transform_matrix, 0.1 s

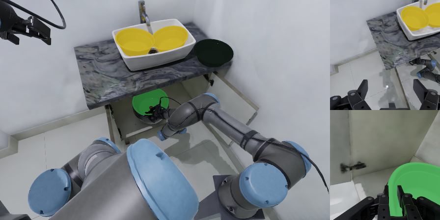R 654 88 424, 30 84 -44, 94 -20 26, 20. L 374 369 1237, 49 1 -87, 0 -100 -1, 88. Camera -108 4 1555, 58 -4 -82, -4 -100 3
right matrix: -0.134 0.944 0.303 0.654 0.498 -0.200 0.844 0.088 0.857 0.264 -0.443 0.424; gripper: 0.020
left matrix: 0.871 0.000 0.491 0.374 -0.004 -1.000 0.007 0.369 0.491 -0.008 -0.871 1.237; gripper: 0.088

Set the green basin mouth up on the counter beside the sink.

right matrix: -0.136 0.943 0.305 0.654 0.496 -0.202 0.845 0.088 0.858 0.266 -0.440 0.447; gripper: 0.000
